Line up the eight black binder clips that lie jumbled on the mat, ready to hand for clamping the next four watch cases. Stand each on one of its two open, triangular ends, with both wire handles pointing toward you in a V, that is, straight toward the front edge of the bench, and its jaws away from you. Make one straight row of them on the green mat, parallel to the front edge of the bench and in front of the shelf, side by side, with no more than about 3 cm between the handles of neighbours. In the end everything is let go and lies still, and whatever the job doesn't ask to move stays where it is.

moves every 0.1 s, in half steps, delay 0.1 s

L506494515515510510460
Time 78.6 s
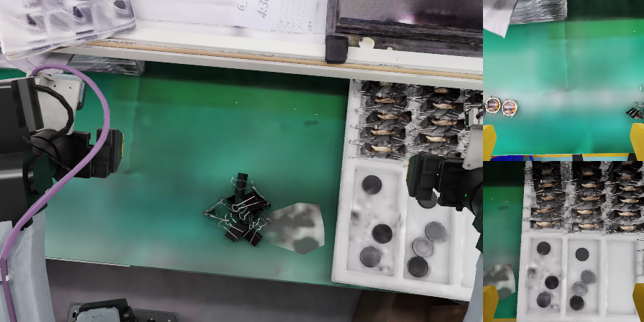C575 R579688299505586550600499491093 L442689311504587549599502489093

L511488529533522522460
L540504515540532530460
L562508497546538531472
L588524478548540529482
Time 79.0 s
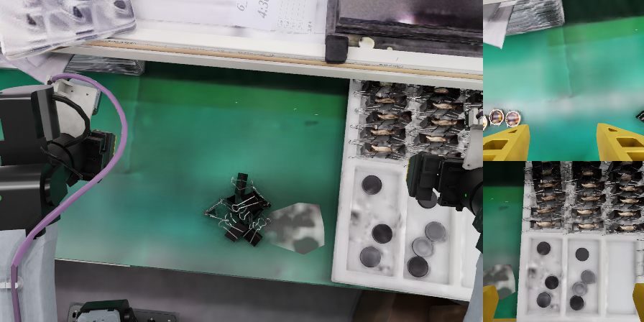C575 R579688299505586550600499491093 L448694311503583556596512476030

L597536473549540526500
L605548472547540527500
L606550474547536523500
L608550475549536521500
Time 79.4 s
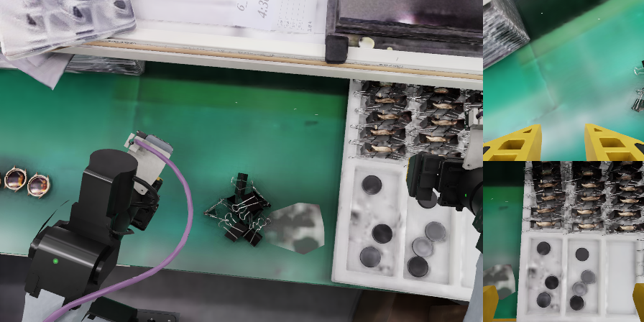C575 R579688299505586550600499491093 L467707301512574566581532450026

L608550475548534519500
L608550475548536519500
L610548475550538518500
L608546475548542517500
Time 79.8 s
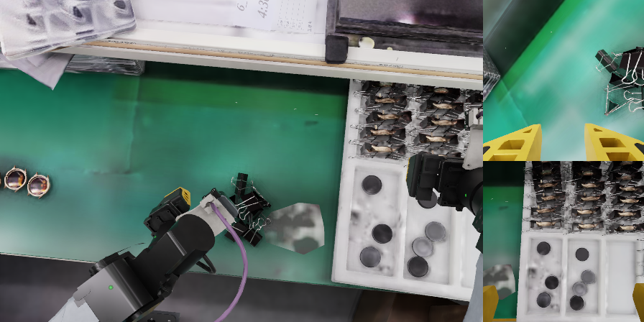C575 R579688299505586550600499491093 L487722291524565572556552435026

L608548475546546519500
L589542486543546519500
L573538489539546520500
L534536512521522524500
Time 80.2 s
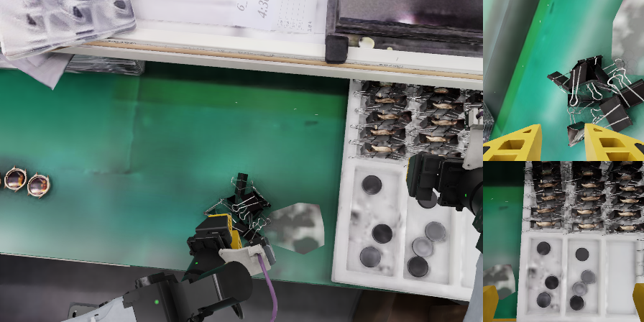C575 R579688299505586550600499491093 L499737286534559573527569432026

L507538529505500530500
L499524528502492520500
L501500522503492508500
L506474515507496495500
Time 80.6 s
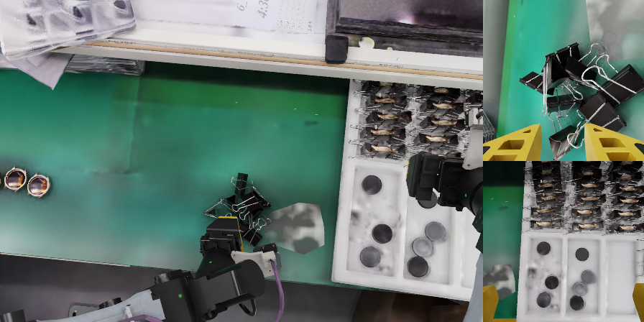C575 R579688299505586550600499491093 L500745287527564572515571431026

L508470515507498493500
L508470515507498495500
L508472513507496493500
L510470513507498493500
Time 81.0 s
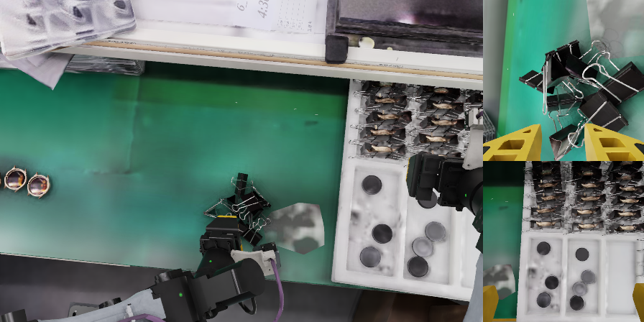C575 R579688299505586550600499491093 L499745287526564572514571431026

L510472513507498493500
L510472513507498493500
L510472513507496493500
L510472513507496493500
L510472513507496493500
L510472513507496493500
L510472513507496493500
L507476511505498493500
L505480507505498495500
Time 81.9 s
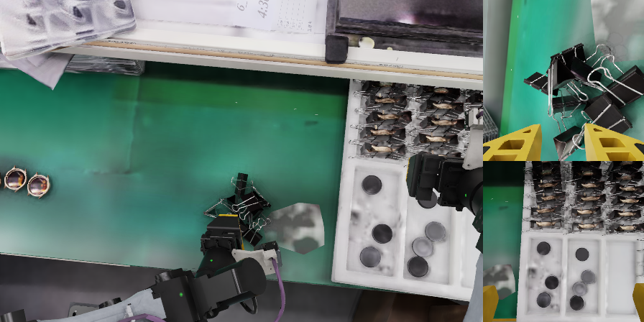C575 R579688299505586550600499491093 L500744288527563573515572432026

L505482507505498495500
L505482507505498495500
L507482507505498495500
L507482507505498493500
L507482507503498494500
L507482507504498496500
L507482507504498496500
L507482507504498496500
L505484505504498496500
L505484505504498496500
L503488506
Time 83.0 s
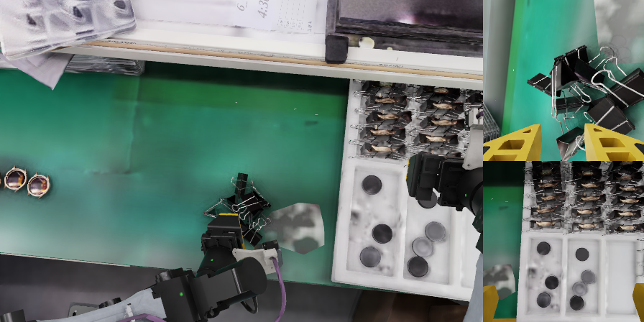C575 R579688299505586550600499491093 L500743288527562573516572433026

L503488506
L503488506
L503492510502496500500
L503504526499492506500
L501518544496484515500
L499536557490478521500
L498542555490480521500
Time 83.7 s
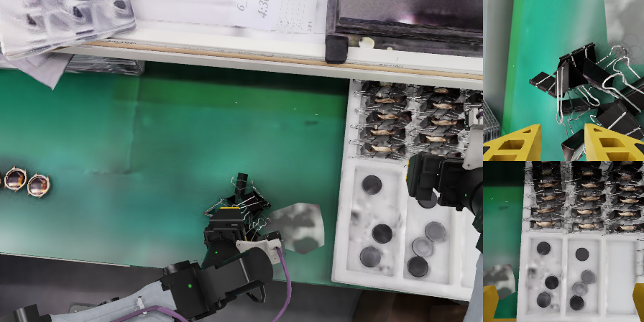C575 R579688299505586550600499491093 L500746294517566573516572432026

L497534541492486517500
L496518521495492509500
L501506508
L498504502
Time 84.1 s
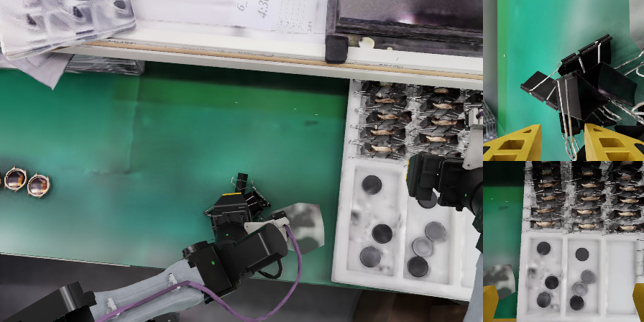C575 R579688299505586550600499491093 L500749298508569572515571431026

L498506502
L498504502
L498504502
L498504502
L498504502
L498504502
L498504502
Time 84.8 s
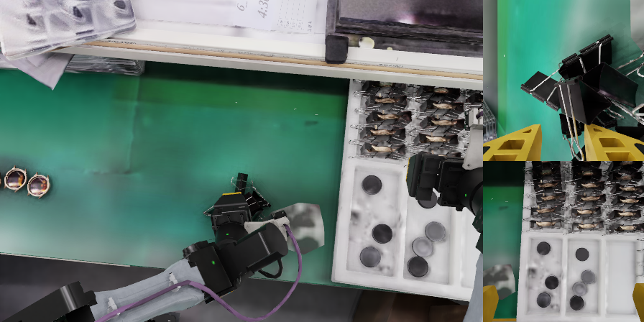C575 R579688299505586550600499491093 L500750299508569572516571431026

L498504500
L498504498
L498504498
L498504498
L498504498
L498504498
L498504498
L498504498
L498504498
L498504498
L498504498
L498504498
L498504498
L498504498
L498504498
hold
L500504498500500500474
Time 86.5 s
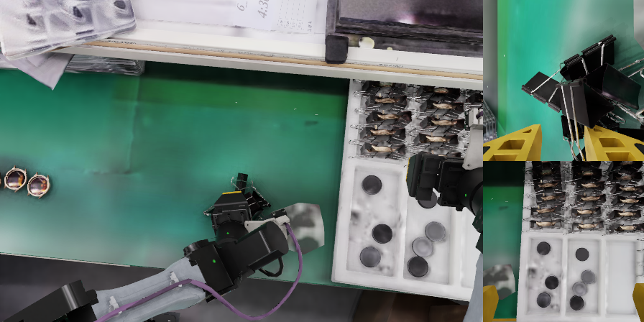C575 R579688299505586550600499491093 L500750299508569572516571431026

L500502498500500500474
L500502498500500500491
hold
hold
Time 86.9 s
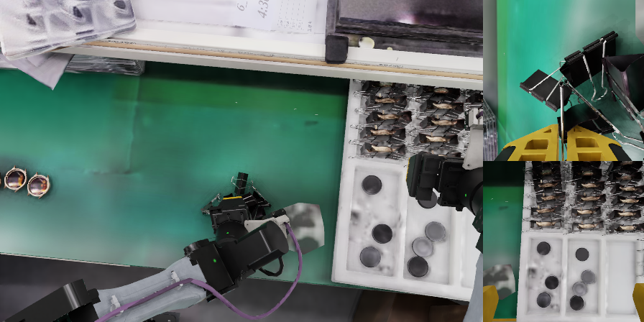C575 R579688299505586550600499491093 L500750299507569572515571431002

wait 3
L507488489497502494499
L512476482497504488499
L509448489487494475499
L508420497480486464499
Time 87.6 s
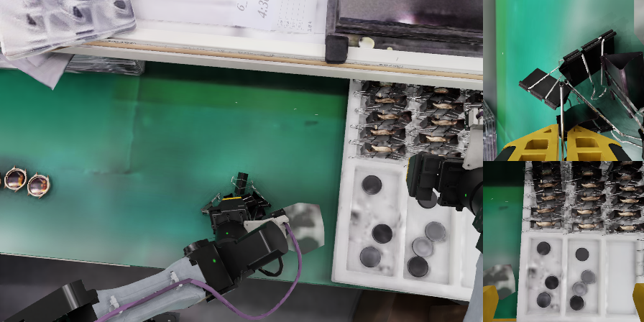C575 R579688299505586550600499491093 L500749298508571570516569429002

L480404533478478448499
L445406563477472442499
L409432587481470440499
L413450597487476437499
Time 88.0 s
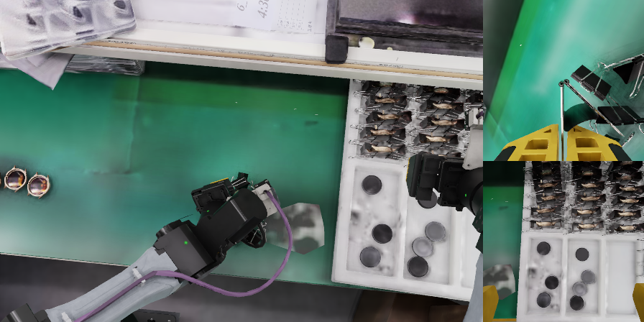C575 R579688299505586550600499491093 L490737308513574566547553430002

L415476598491482441499
L419488602495486442499
L421514604496484444499
L424534606492484447499
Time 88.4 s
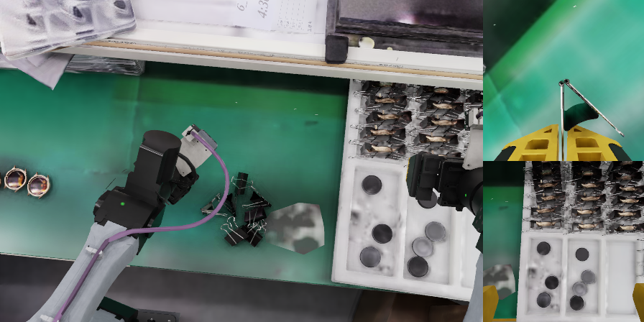C575 R579688299505586550600499491093 L468740323517578560574530440002

L441540599492482451499
L453536598495482454499
L481522581496490468499
L496516567496496480499
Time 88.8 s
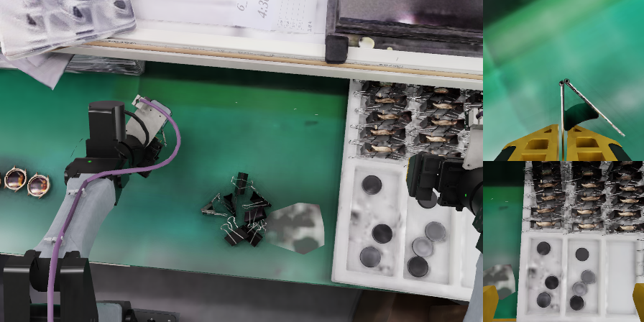C575 R579688299505586550600499491093 L455754334524582551586506450002

L508496547503500488499
L512486531507502491499
L510482515507502493499
L508482515507502493499
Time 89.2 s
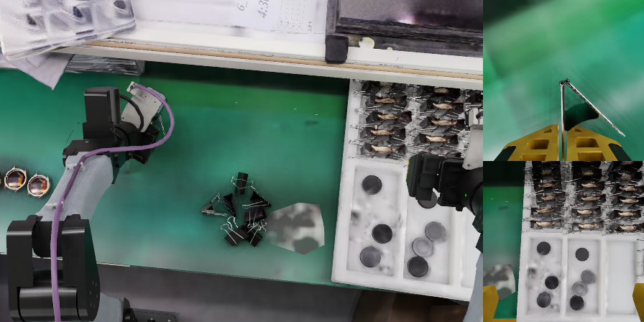C575 R579688299505586550600499491093 L456756338526583550587504450002

L508482515507500493499
L508482515507500493499
L508482515507500493499
L508482515507502495499
L508482515507502495499
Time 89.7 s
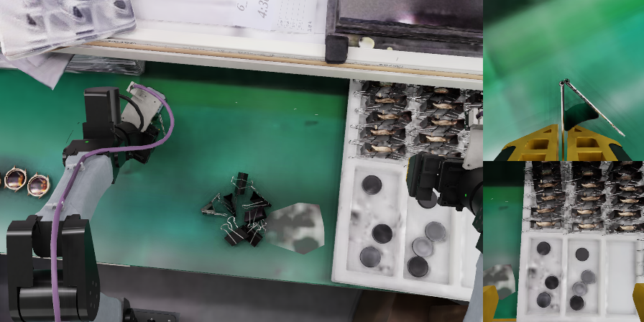C575 R579688299505586550600499491093 L456756338526583550587503450002

L506482515507502495498
L506482515507502495498
L506484513507502495498
L504484514508500497498
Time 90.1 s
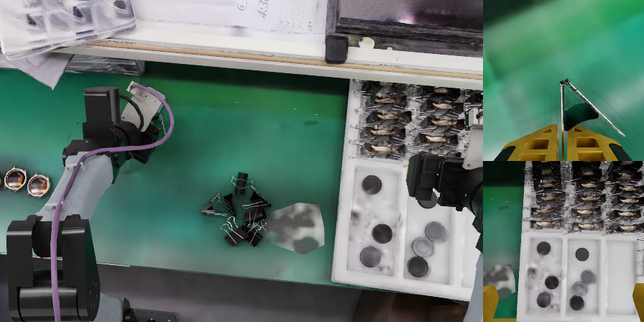C575 R579688299505586550600499491093 L456756338527582550586502450002

L504484514508500497498
L504484514508500497498
L502484514508500497498
L504484514508502497498
L504484514508502497498
L504484514508502497499
L504484514508502497499
L504484514508502497498
L502484514506500497498
L501486512
